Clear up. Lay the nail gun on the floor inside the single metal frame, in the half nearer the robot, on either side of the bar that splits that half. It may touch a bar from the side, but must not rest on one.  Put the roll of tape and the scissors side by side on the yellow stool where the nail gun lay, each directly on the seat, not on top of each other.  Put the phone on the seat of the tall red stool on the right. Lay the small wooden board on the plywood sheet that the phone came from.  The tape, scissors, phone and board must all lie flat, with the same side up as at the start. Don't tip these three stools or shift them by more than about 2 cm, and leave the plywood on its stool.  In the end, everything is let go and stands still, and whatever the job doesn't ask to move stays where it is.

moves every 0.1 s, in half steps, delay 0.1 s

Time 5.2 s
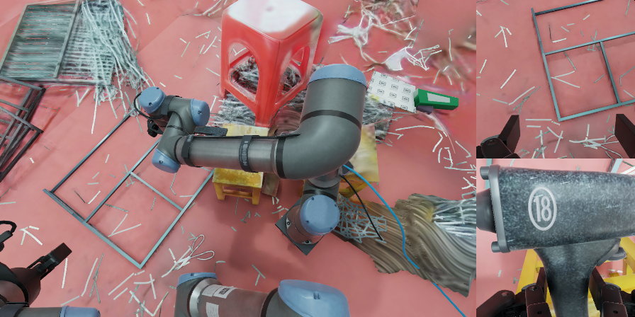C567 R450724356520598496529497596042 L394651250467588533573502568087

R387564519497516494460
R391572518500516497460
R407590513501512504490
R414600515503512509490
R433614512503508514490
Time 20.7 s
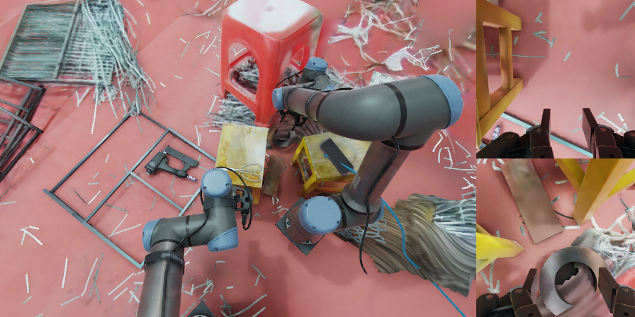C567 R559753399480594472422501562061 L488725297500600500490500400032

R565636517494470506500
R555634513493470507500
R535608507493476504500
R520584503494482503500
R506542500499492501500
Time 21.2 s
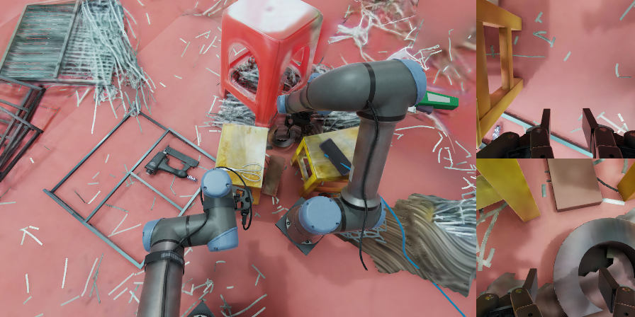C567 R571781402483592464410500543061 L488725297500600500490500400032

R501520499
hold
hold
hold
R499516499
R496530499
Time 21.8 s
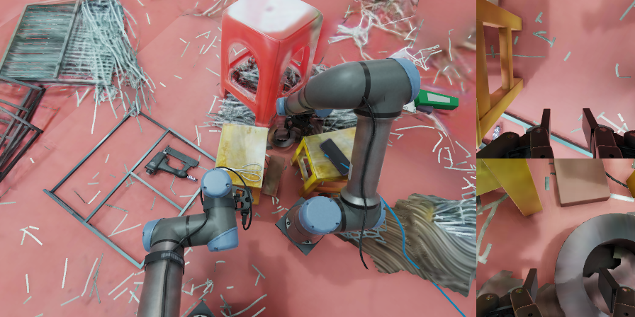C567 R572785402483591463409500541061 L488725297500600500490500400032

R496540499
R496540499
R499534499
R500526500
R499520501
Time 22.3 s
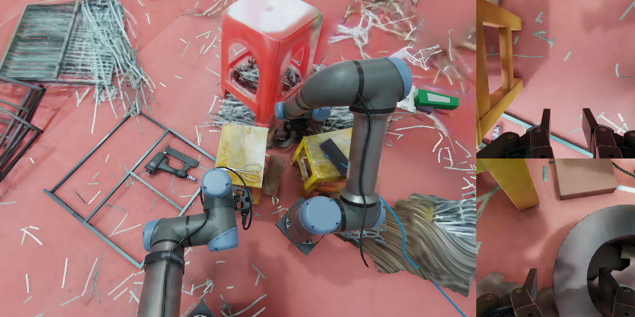C567 R571792402483591463409500541061 L488725297500600500490500400032

R499522501
R500514500499500499460
R500506500499500499460
R500498500500498500460
R500496500500498500460
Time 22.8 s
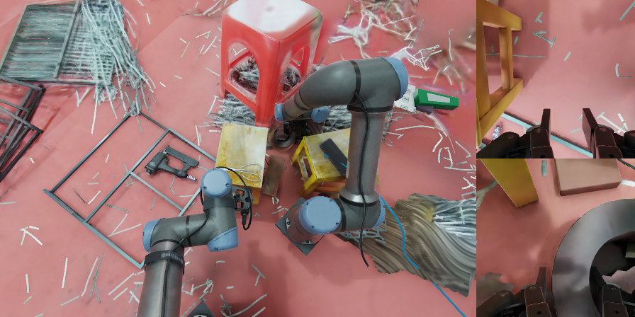C567 R571795402484591463409500541035 L488725297500600500490500400032

R499496501500500500465
R499498501500500500465
R499498501500500500465
hold
hold
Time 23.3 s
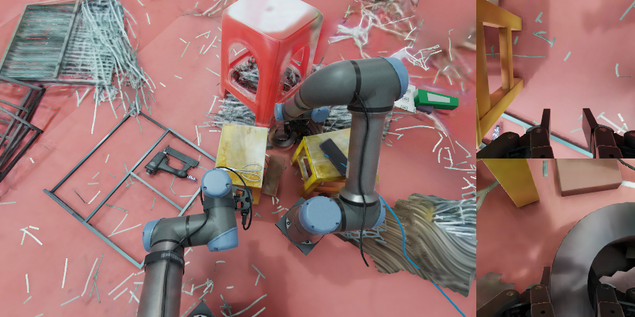C567 R571795402484591462409500540035 L488725297500600500490500400032

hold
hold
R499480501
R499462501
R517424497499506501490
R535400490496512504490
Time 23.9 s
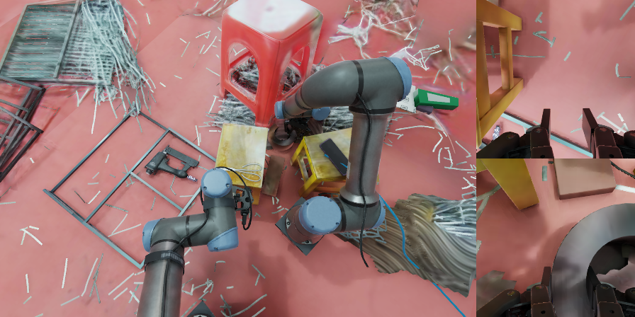C567 R571790402484591463409500540033 L488725297500600500490500400032

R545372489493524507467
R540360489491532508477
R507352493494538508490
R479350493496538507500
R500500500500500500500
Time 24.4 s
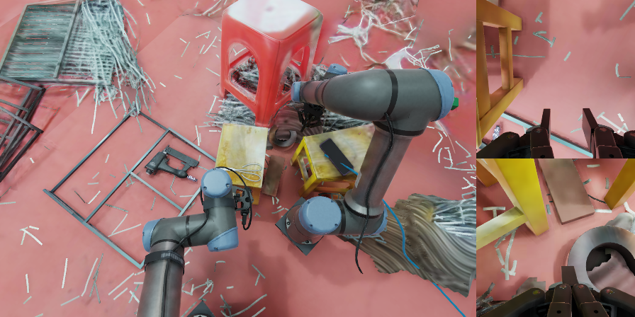C567 R577760401471588464419497559000 L488725297500600500490500400032

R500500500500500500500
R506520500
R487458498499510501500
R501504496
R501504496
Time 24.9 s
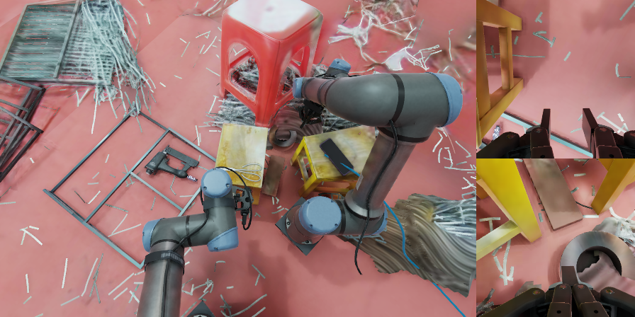C567 R576756401469588465421497561000 L488725297500600500490500400032

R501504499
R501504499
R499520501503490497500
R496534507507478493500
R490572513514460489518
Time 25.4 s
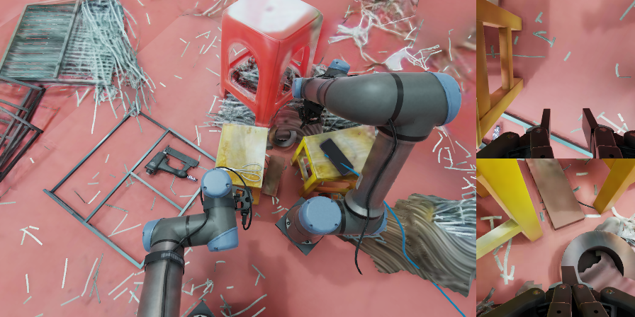C567 R576758401471589464419497559000 L488725297500600500490500400032

R487596515517448486518
R489618511518450487540
R491616508517460489534
R496596501513476493540
R497570500510484496530
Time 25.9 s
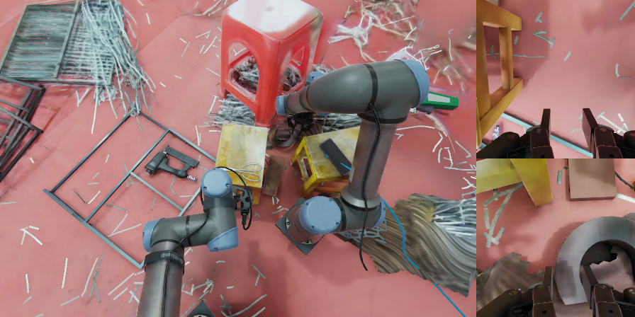C567 R573780404491595470404500528038 L488725297500600500490500400032

R500534497504494499517
R500514497
hold
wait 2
R500516500
R499530501
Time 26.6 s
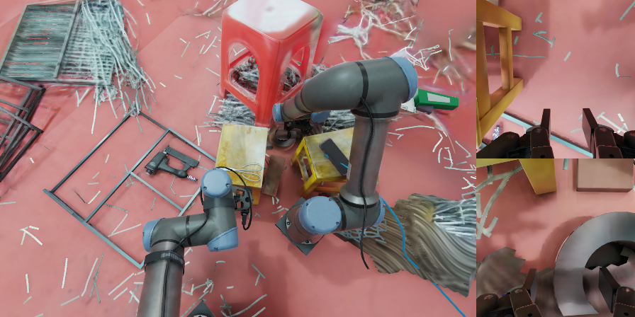C567 R573786404493596473403500524061 L488725297500600500490500400032

R500540503
R499538504
R500532503
R500524503
R500520500
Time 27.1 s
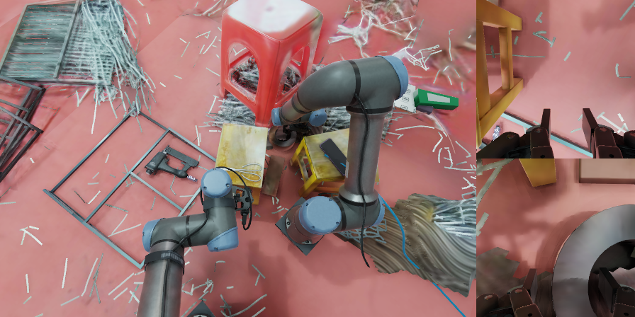C567 R573794404493596473403500524061 L488725297500600500490500400032

R500520500
R500514500500500500460
R500504500500500500460
R500496503500500500460
R500494503500500500460
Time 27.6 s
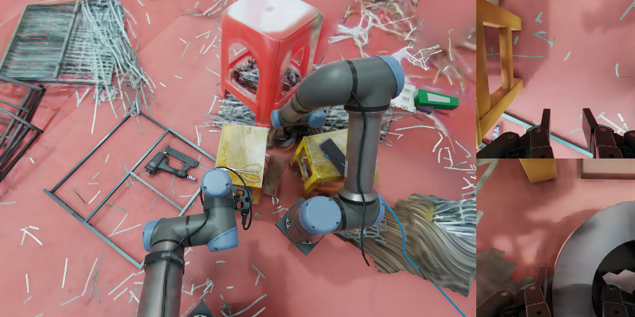C567 R573797404493596473403500524039 L488725297500600500490500400032

R500494503500500500465
R500496503501500501465
R500498503501500501465
R500498503
hold
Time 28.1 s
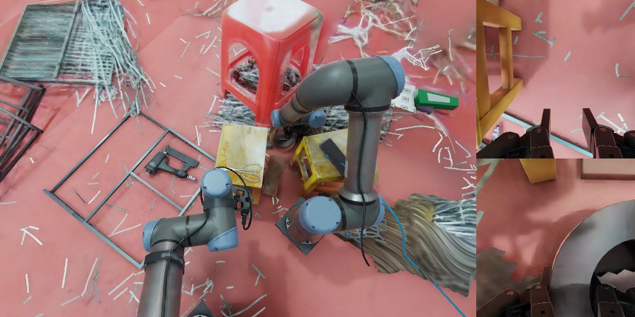C567 R573797404493596472403500524035 L488725297500600500490500400032

hold
R500490500
R500480500
R500474500
R500476500
R500486500
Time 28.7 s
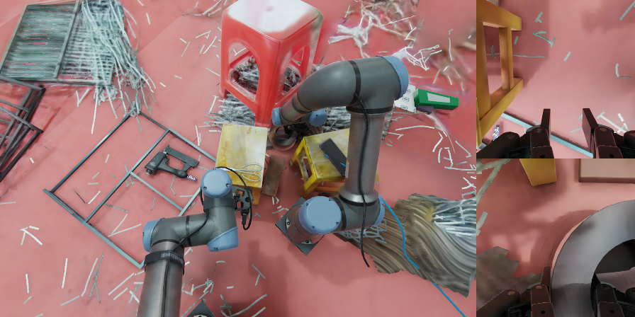C567 R573793405493596473403500524034 L488725297500600500490500400032

R499494499
hold
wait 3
R500482500
R500462500
R517424497494502500490
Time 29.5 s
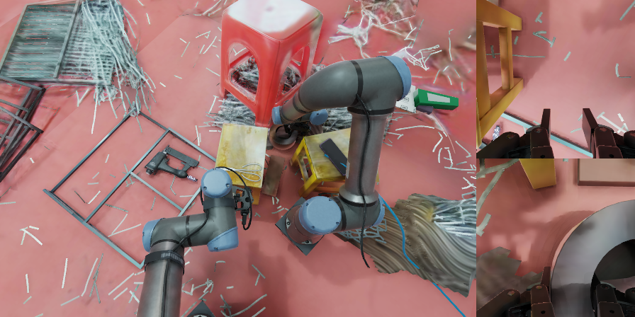C567 R573790404493596473403500524034 L488725297500600500490500400032

R537402495489504503490
R540374495484512507490
R528364495484518510490
R496352496490526507490
R475352497494530506490
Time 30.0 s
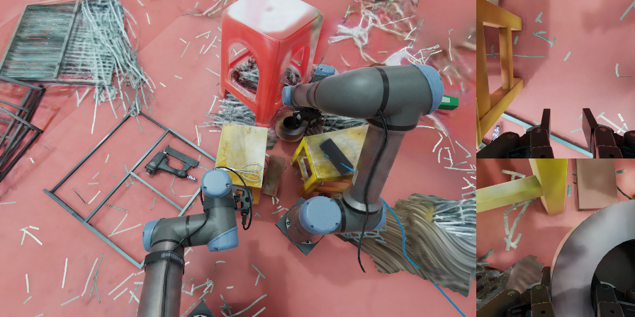C567 R579765403487592464405499532034 L488725297500600500490500400032

R456350493499534504490
R456352490499534507490
R451356478500528506490
R444360471499524504490
R420386453500510500490
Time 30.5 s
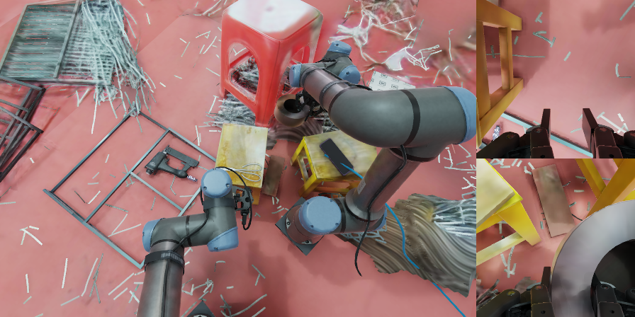C567 R568728399473591468417495555034 L488725297500600500490500400032

R401408440501500496490
R383440424504484493490
R379456420504478490490
R378474413504472490490
R378480413504472490490
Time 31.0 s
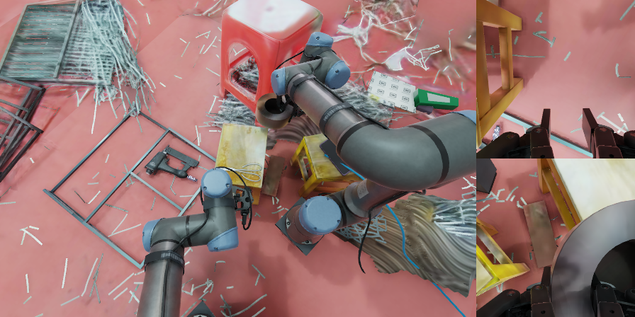C567 R545714384480593468413498549034 L488725297500600500490500400032

R385486414506470492490
R386488419507470490490
R417504441507474490490
R441518460506476492490
R479520484503486494490
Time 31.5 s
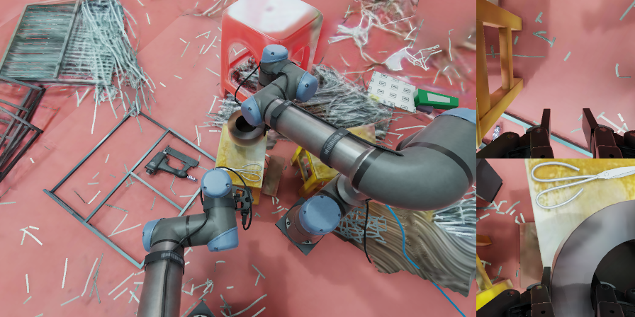C567 R521712367494595469404503528034 L488725297500600500490500400032

R490510493501494499490
hold
hold
hold
hold
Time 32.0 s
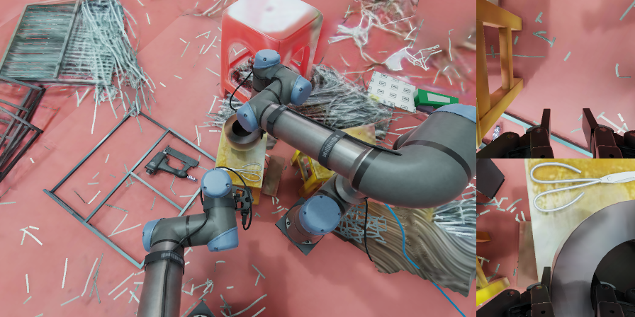C567 R519714366496595470403504524034 L488725297500600500490500400032

R501522499
R503546497
R501562496
R501562499
R500546500
R500532500
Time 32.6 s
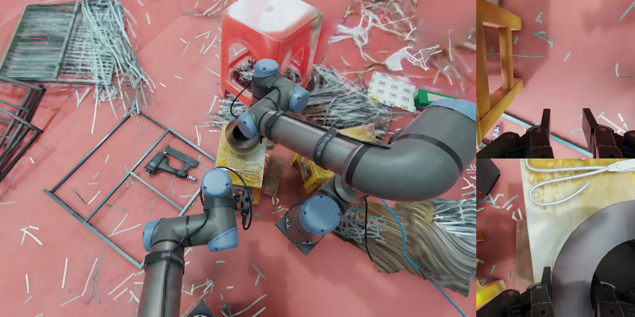C567 R520724365496595470403504524034 L488725297500600500490500400032

R500514500
R500508500
R500504500501500499520
R500502500501500499520
R500502500501500499520
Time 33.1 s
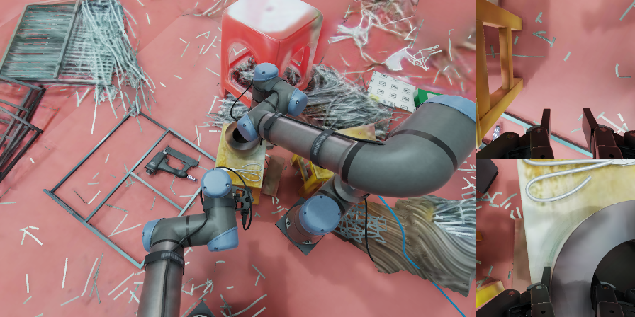C567 R520727365496596471403504524037 L488725297500600500490500400032

R501500499500500500513
hold
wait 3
R500482500
R500462500
R501430501
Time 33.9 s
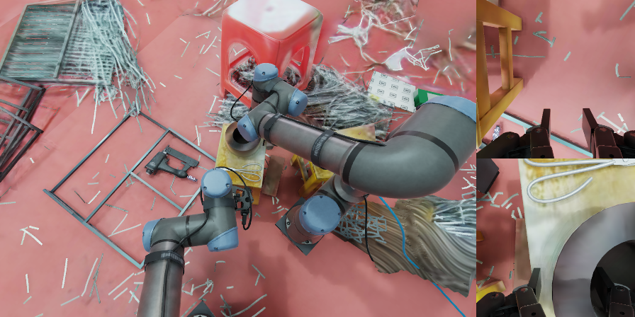C567 R520724365497596471403504524054 L488725297500600500490500400032

R506414503500498500500
R540422509504488501500
R573444512508480500500
R620472514514470500506
R643488511514464500506
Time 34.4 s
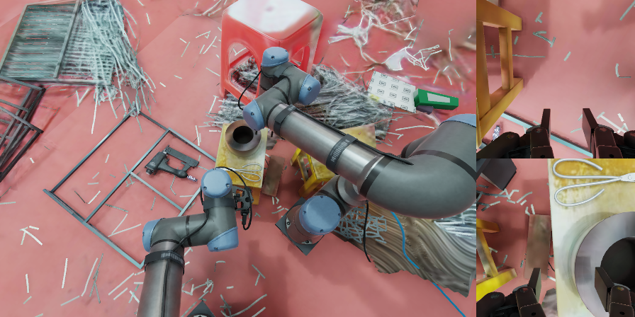C567 R529710366499596474401503516054 L488725297500600500490500400032

R658502504516460502514
R658508496516460502508
R656514484516462502514
R654516477514460503507
R652516466514460506514
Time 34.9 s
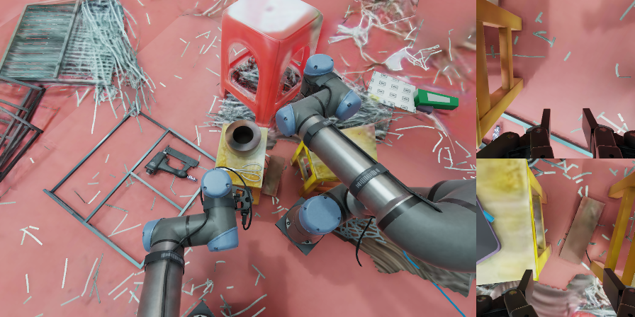C567 R564711365504599486401502486071 L488725297500600500490500400032

R650516459516460507508
R639526450516462507512
R631536447513464507505
R591546461508472506505
R557548475507480504500
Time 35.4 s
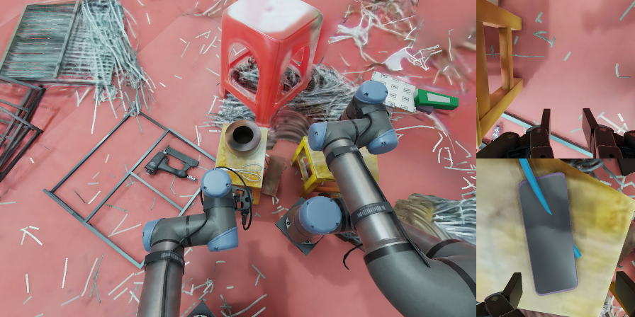C567 R598718354501600498411500455087 L488725297500600500490500400032

R517532492504490501500
R507514496
hold
hold
hold
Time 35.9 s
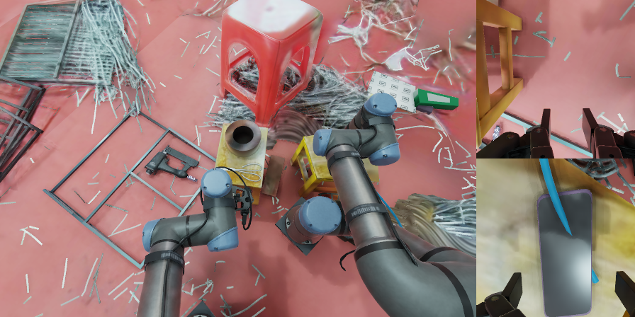C567 R600722353500600500413500451087 L488725297500600500490500400032

R503516497500496500500
R504532493499492501500
R504544493499494501500
R503544497
R500536500
R500528500
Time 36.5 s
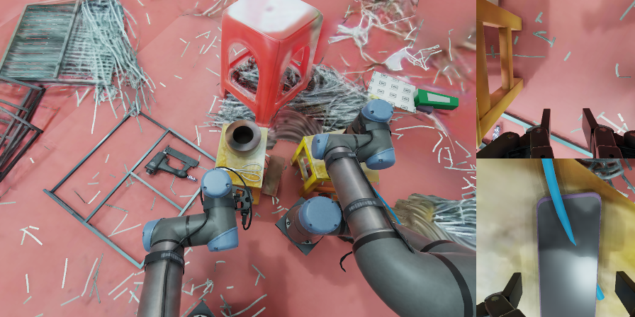C567 R601730352500600500414499449087 L488725297500600500490500400032

R500514500500500500460
R500504500500500500460
R500496500500500500460
R500496500500500500460
R500496500500500500460
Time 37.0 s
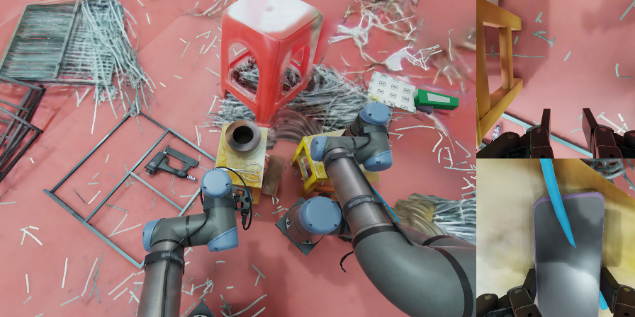C567 R601732352500600499414499449061 L488725297500600500490500400032

R500496503501500499460
R500496503501500499460
hold
hold
hold
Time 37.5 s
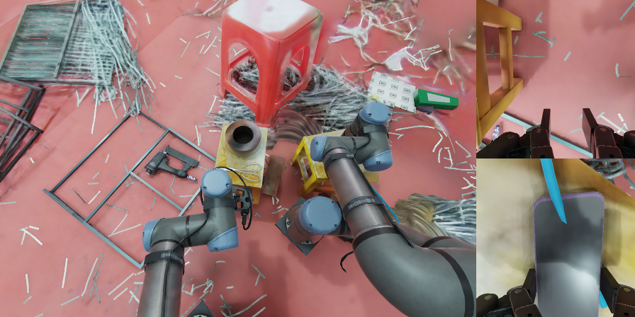C567 R601732352500600500414500449061 L488725297500600500490500400032

R500480500
R500462500
R491434523500506500490
R483420545499514501490
R467412583501526501490
R460416604501532501490
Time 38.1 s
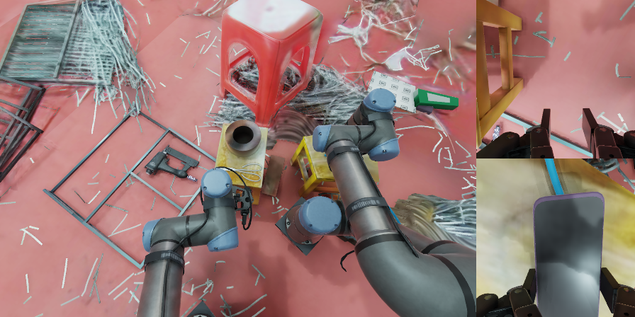C567 R598717360500600500410500455061 L488725297500600500490500400032

R451420621503538503490
R451420624501538504490
R450422623503538503490
R451422624501538501490
R450424623501538501490
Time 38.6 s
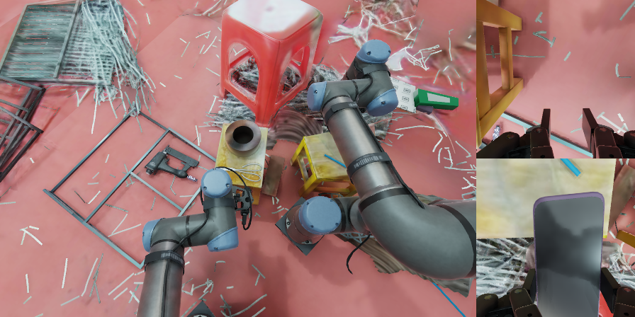C567 R588700385498600502402499481061 L488725297500600500490500400032

R450424625501540501490
R448426624503538500490
R450428625503540500490
R451428624503538500490
R450428625504540501490
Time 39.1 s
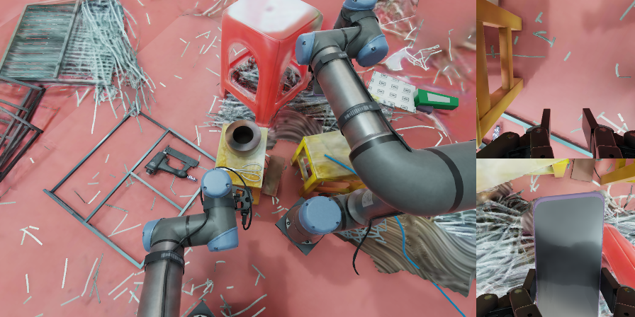C567 R576681417498600506401498516062 L488725297500600500490500400032

R448430627503538500490
R447436628503538500490
R444444631500538500490
R442452633500538500490
R440462635499536501490
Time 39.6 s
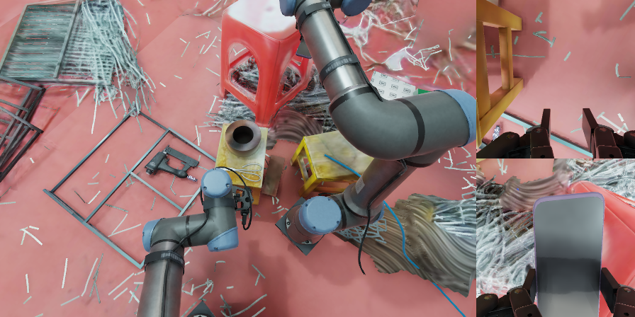C567 R564666447500600508411497545062 L488725297500600500490500400032

R438470637499536501490
R438480634497534503490
R438486628497534503490
R454504596496530504490
R467522566494530503490
